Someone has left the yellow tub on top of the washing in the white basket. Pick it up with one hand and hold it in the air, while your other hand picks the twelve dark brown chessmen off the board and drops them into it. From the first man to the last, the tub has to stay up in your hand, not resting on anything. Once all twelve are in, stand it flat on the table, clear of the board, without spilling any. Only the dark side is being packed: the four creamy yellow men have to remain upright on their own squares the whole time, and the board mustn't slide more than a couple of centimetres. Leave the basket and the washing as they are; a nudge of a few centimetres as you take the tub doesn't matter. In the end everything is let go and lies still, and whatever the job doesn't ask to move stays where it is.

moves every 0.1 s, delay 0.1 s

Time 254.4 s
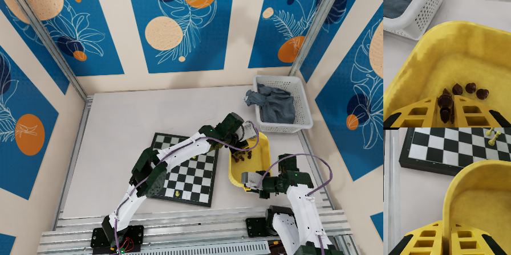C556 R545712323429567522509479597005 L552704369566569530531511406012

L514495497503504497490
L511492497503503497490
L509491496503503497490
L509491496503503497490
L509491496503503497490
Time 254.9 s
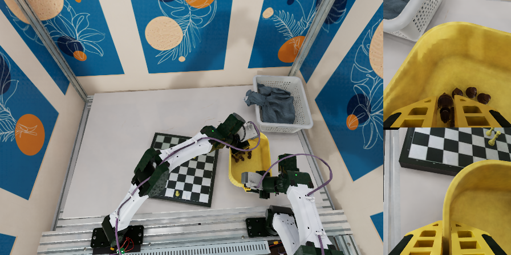C556 R545712323429567522509479597005 L554705369566569529531511405012

L509491496503503497490
L508492496503503497490
L506494498503503498490
L503497499
hold
hold
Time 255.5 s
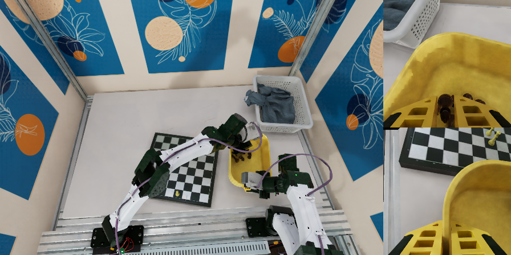C556 R545712323429567522509479597005 L556703368569566530529513405012

hold
hold
hold
L491493499500500500520
L484487497500500501520
L470479494500501503515
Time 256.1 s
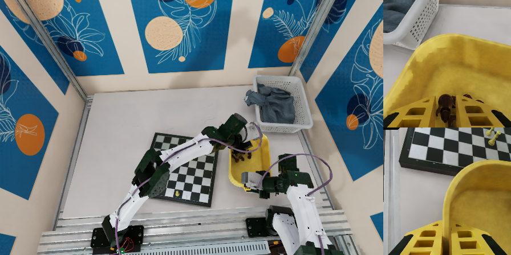C556 R545712323429567522509479597005 L556703368569566529527513405022

L458469489500502505500
L448459488501502505500
L443456489502502505500
L453468492501501504500
L454484490500502506500
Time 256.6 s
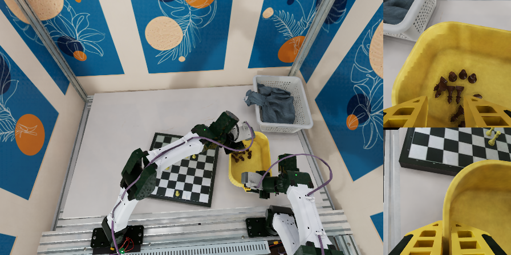C556 R545712323429567522509479597005 L545695364567568528524516404030

L452497487498502508500
L443503484498503510500
L439497484499503509500
L453489488500502506500
L455488487500502505500
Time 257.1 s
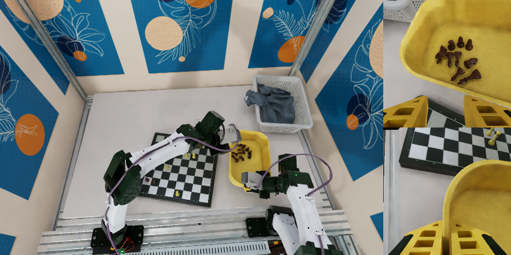C556 R545712323429567522509479597005 L529695361562574526519518403030

L453492485500502506500
L452499484498502507500
L448497484498502508500
L446496484499503508500
L447498481498503508500
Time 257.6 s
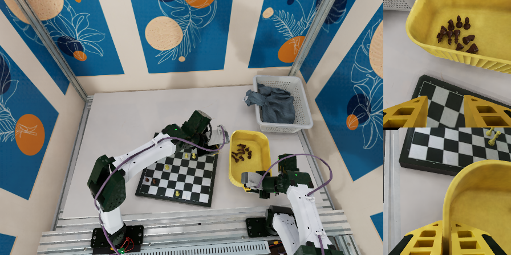C556 R545712323429567522509479597005 L518693358560576525516520403030

L444499480498503508500
L443499479498503509500
L443502478498503509500
L442502478498503509500
L442503476497504509500
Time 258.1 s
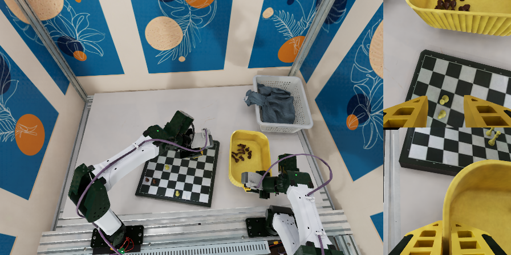C556 R545712323429567522509479597005 L500691354555579525511523403030

L444504476497504509500
L444504475496504510500
L443505473496504510500
L450506473496504509500
L448507472495504509500
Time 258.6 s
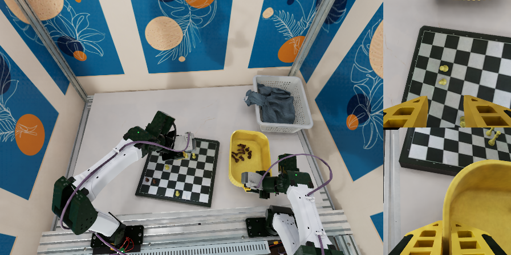C556 R545712323429567522509479597005 L485690352551582525506526404030

L447507471495504509500
L455508473494503508500
L454508471494504508500
L454508469494505508500
L448512468494504509500
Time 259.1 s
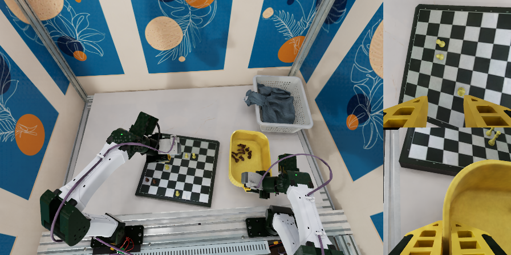C556 R545712323429567522509479597005 L471690349546585525502527404030

L448513467494504509500
L451520466494505509500
L454527467493505508500
L462535468493504506500
L470538470493504504500
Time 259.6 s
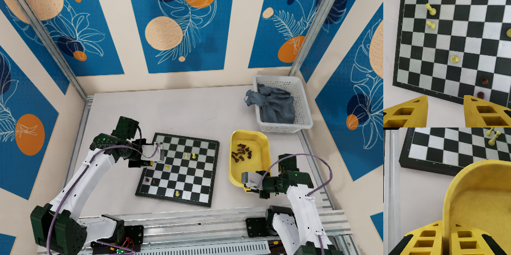C556 R545712323429567522509479597005 L454694345539589524497527404030

L482527474494503502500
L489524481497502500500
L493521485
L493525485
L494518486
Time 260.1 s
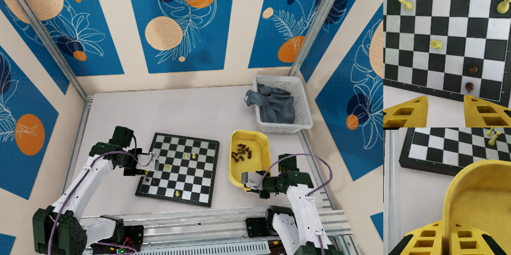C556 R545712323429567522509479597005 L449705340537591520493524403030

L495514488
L496513488
L495515486497499500500
L495515485496499500500
L495515485496499500500
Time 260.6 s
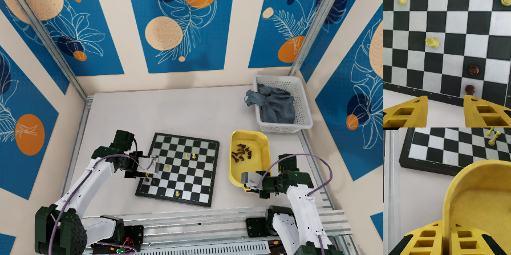C556 R545712323429567522509479597005 L449710340538590521493525404030

L495515485496499500500
L495516485495499500500
L495513485495499500500
L495510485495499500500
L495510484495499500500
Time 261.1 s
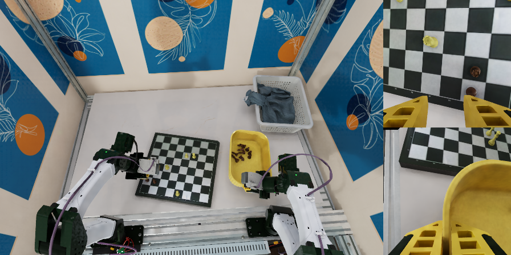C556 R545712323429567522509479597005 L449712341538590522493527404030

L494510483494499500500
L494510483494499500500
L494508483494499500500
L496506485495499500500
L498502488497500500500
